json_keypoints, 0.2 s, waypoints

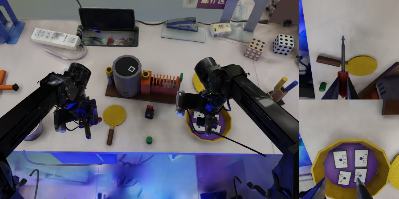R 323 -177 94, 2 5 -100, 99 -17 1, 42. L 323 166 80, 4 -22 -97, 98 21 0, 15. Camera -11 8 840, 47 -2 -88, -2 -100 1
{"right": {"points": [321.2, -183.5, 213.5, 293.1, -172.1, 93.4, 353.9, -182.7, 94.0]}, "left": {"points": [317.7, 192.9, 197.1, 339.9, 170.0, 80.1, 306.1, 162.7, 80.3]}}

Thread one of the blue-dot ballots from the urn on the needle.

{"right": {"points": [319.3, -181.0, 205.6, 288.9, -174.8, 85.5, 351.0, -183.4, 85.8]}, "left": {"points": [309.0, 186.2, 202.1, 334.5, 153.4, 89.1, 314.7, 152.3, 86.7]}}
